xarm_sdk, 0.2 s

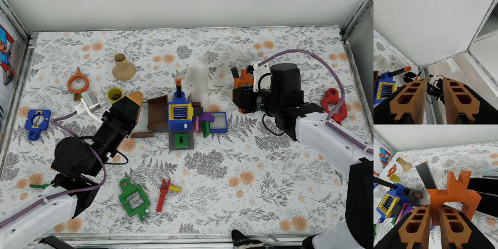R 433 -147 122, 61 50 -62, 37 -87 -34, 12. L 335 107 270, 80 -57 17, -31 -15 94, 24. Camera 5 -2 845, 42 0 -91, -1 -100 -1
right.set_servo_cartesian([432.8, -146.8, 122.1, -151.4, -45.5, 2.0])
right.set_gripper_position(109)
left.set_servo_cartesian([334.5, 107.2, 269.9, 79.6, -17.5, 57.4])
left.set_gripper_position(222)

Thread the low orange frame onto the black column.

right.set_servo_cartesian([452.5, -127.7, 145.5, -151.9, -55.3, 6.8])
right.set_gripper_position(0)
left.set_servo_cartesian([334.5, 107.2, 269.6, 79.7, -17.4, 57.4])
left.set_gripper_position(229)
